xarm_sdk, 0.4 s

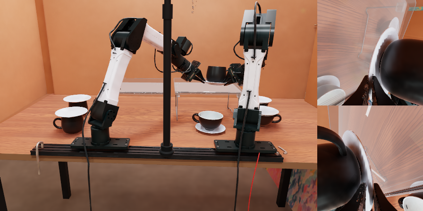R 352 -247 185, 58 54 -61, -51 -34 -79, 8. L 384 -144 188, 22 -75 -62, 21 -58 79, 6. Camera -806 8 443, 95 5 -31, 5 -100 0
right.set_servo_cartesian([352.4, -247.4, 185.2, -127.6, 4.4, -50.6])
right.set_gripper_position(68)
left.set_servo_cartesian([383.9, -144.1, 187.6, 128.2, 1.6, 17.9])
left.set_gripper_position(57)

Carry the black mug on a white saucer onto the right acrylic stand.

right.set_servo_cartesian([411.3, -276.8, 184.7, -124.7, -2.0, -51.4])
right.set_gripper_position(0)
left.set_servo_cartesian([445.9, -178.6, 182.0, 125.1, -2.1, 14.2])
left.set_gripper_position(0)
